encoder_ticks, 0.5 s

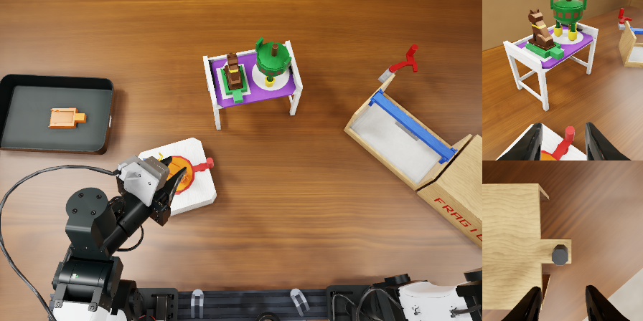R joints -78 93 83 -66 -9 -32, 102 -579 185, 21 -19 -96, -71 -70 -2, 33. L joints -4 30 18 -7 30 11, 239 140 200, 76 -58 -30, -61 -80 -1, 31. Camera 29 22 903, 30 0 -95, -1 -100 0
1158,3107,2994,1298,1945,1682,33,1997,2395,2248,1964,2384,2169,31

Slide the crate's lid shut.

1171,3108,2974,1308,1965,1691,34,1997,2395,2248,1964,2384,2169,30
